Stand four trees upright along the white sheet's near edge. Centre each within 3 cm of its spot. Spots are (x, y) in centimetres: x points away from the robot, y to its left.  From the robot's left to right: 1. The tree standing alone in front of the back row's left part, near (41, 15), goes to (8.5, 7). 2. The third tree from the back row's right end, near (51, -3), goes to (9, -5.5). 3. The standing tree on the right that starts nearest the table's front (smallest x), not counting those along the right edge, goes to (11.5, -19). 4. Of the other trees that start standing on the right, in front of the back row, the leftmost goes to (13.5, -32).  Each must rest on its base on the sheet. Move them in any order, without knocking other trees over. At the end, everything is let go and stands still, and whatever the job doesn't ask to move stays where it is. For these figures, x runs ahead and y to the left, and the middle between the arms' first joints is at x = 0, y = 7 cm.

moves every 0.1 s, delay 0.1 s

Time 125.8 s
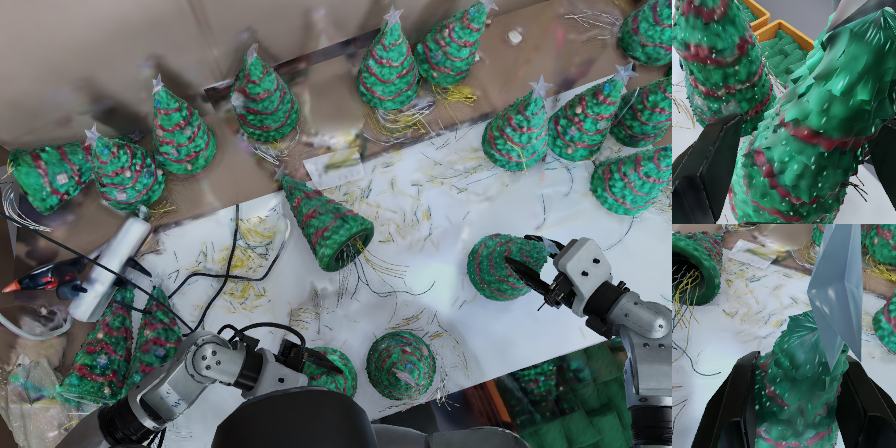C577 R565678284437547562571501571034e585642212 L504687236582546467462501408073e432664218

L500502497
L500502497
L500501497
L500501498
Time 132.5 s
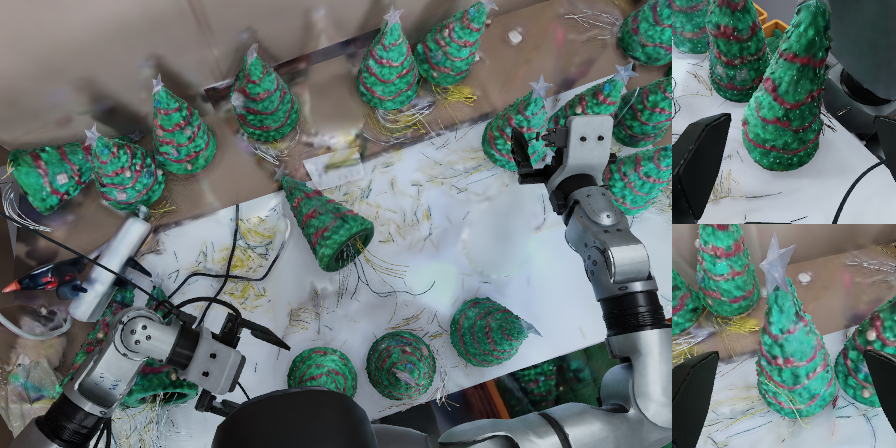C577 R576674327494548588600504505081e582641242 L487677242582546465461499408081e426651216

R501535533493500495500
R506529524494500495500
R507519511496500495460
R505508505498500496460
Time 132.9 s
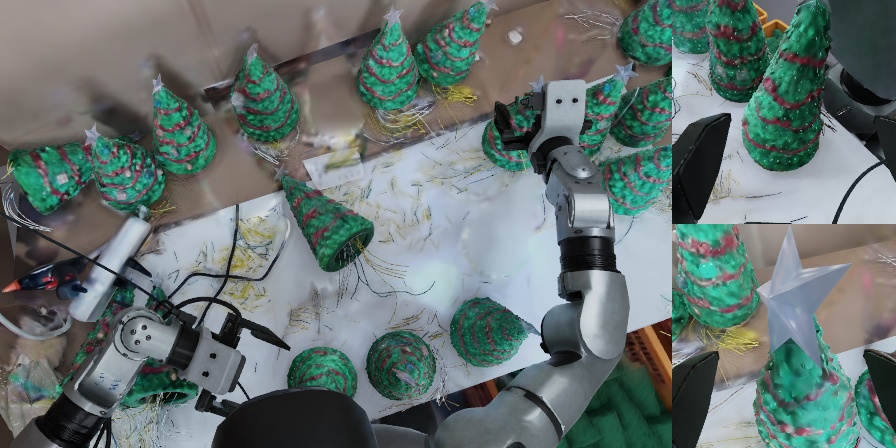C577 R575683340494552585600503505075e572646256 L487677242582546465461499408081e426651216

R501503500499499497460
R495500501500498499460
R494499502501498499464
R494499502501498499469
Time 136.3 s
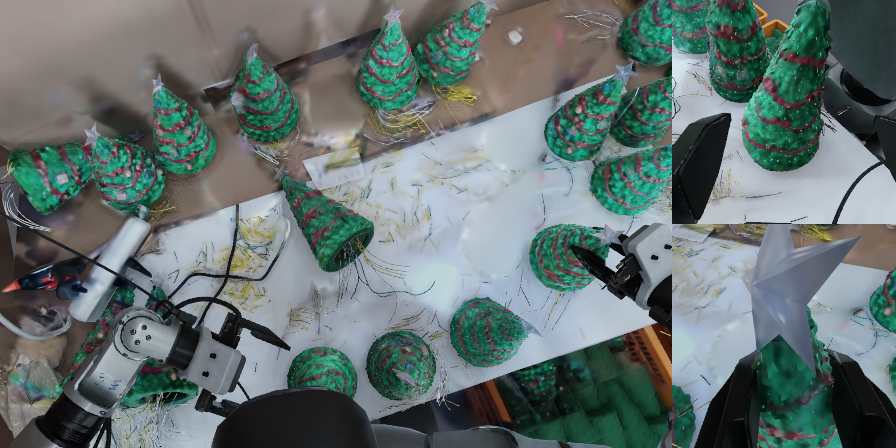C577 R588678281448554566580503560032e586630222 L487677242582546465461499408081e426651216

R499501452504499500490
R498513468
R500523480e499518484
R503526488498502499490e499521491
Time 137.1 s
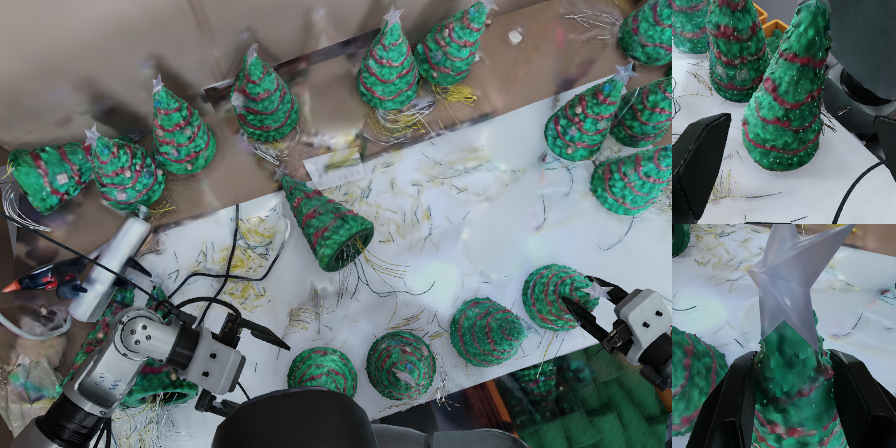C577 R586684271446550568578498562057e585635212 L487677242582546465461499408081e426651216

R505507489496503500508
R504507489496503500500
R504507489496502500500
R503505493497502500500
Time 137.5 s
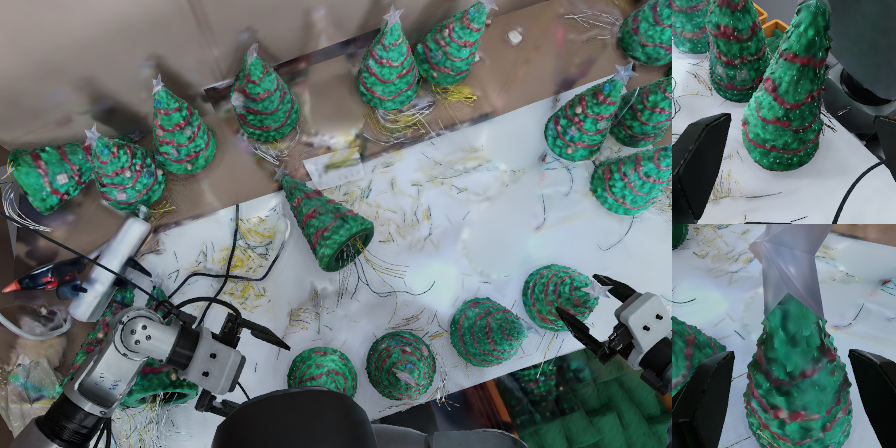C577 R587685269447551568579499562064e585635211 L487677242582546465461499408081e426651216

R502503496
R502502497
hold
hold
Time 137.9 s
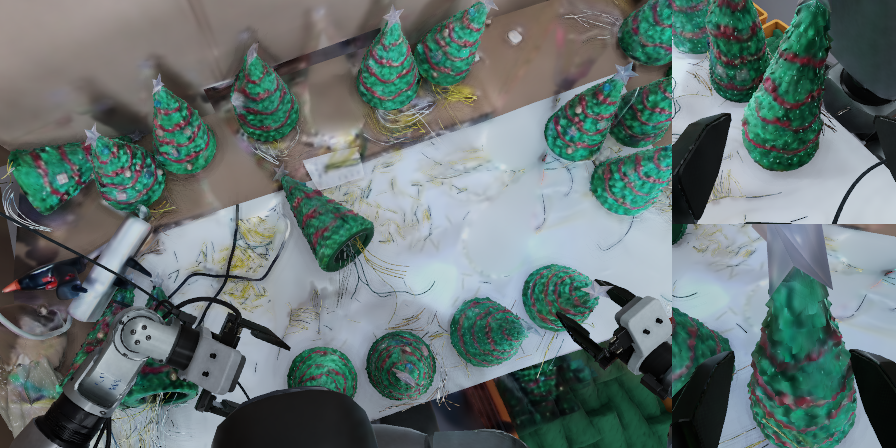C577 R587686268448552568580501561064e585635211 L487677242582546465461499408081e426651216

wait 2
R507494491500500500518
R514488483500500500518
R523478476502500500510
R527474473
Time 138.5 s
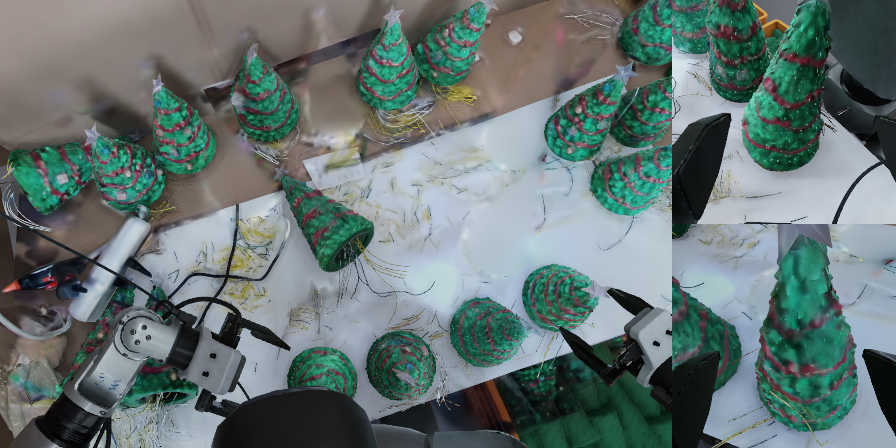C577 R591683262448553567579502561081e585634209 L487677242582546465461499408081e426651216

R526475474
R523478478
R514486487
R507493495
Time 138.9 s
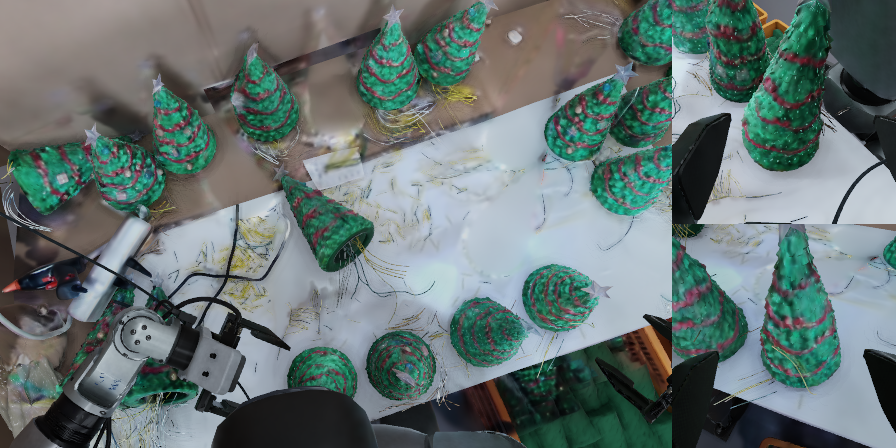C577 R598677253448552567579502561081e584634207 L487677242582546465461499408081e426651216

R502496500
R501497502
R501498502
R501498501
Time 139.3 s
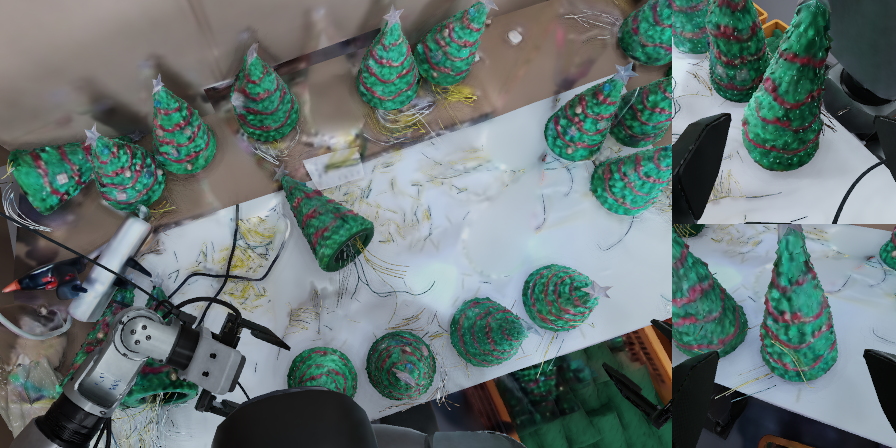C577 R598676253448552567579501561081e584634207 L487677242582546465461499408081e426651216

R501498501
hold
hold
hold
hold
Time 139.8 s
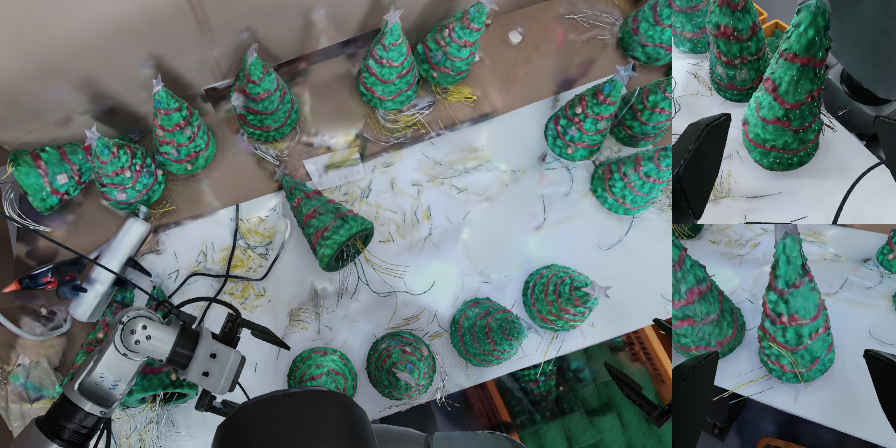C577 R598676253448552568580501561081e584634207 L487677242582546465461499408081e426651216

hold
hold
hold
hold
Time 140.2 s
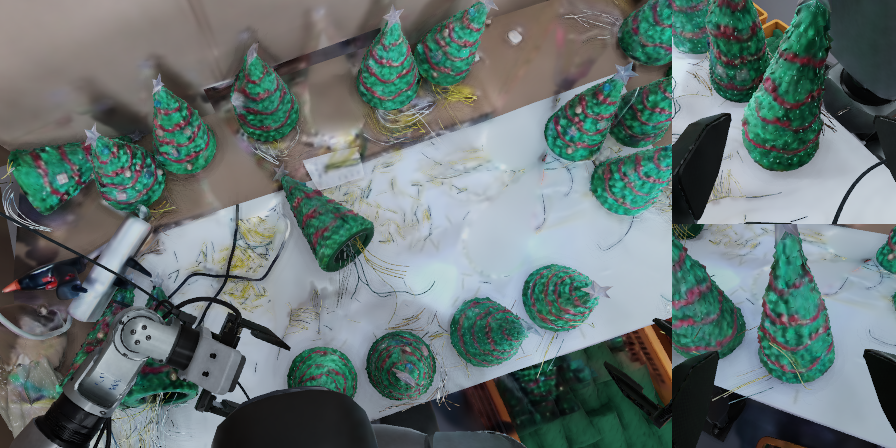C577 R598676253448552568580501561081e584634207 L487677242582546465461499408081e426651216

hold
hold
hold
hold
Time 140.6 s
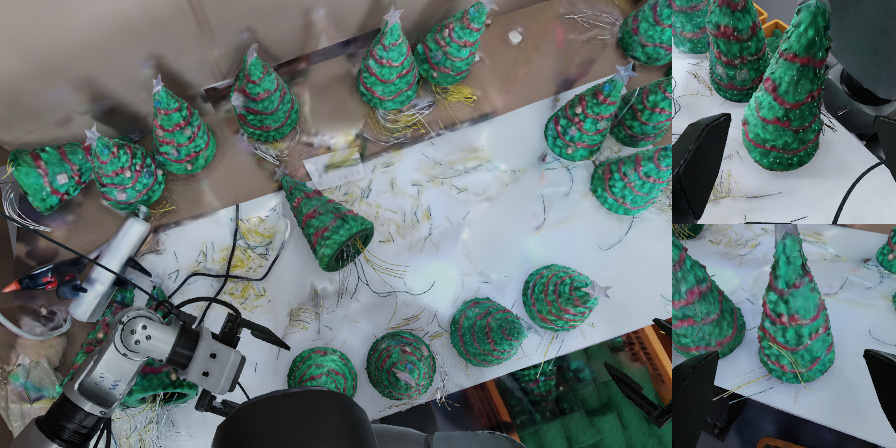C577 R598676253448552568580501561081e584634207 L487677242582546465461499408081e426651216

hold
hold
hold
hold
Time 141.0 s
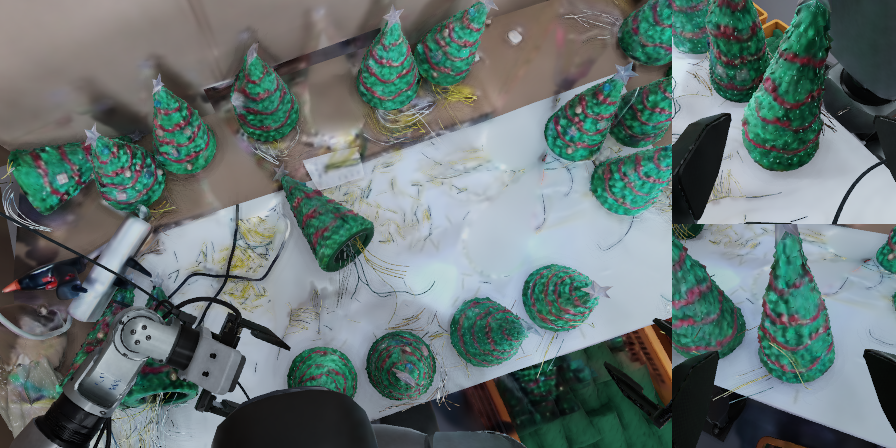C577 R598676253448552568580501561081e584634207 L487677242582546465461499408081e426651216

done
